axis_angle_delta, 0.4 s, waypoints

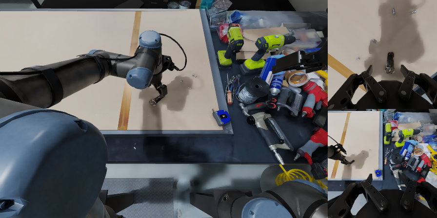R 375 -361 378, 45 1 -89, 2 -100 0, 87. L 528 26 50, 1 -2 -100, -73 -68 1, 88. Camera 88 -11 692, 46 -1 -89, 0 -100 1

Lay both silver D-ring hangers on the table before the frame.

left position: -0.7 -1.7 -1.7; rotation: 0.41 0.20 -0.89 1.3
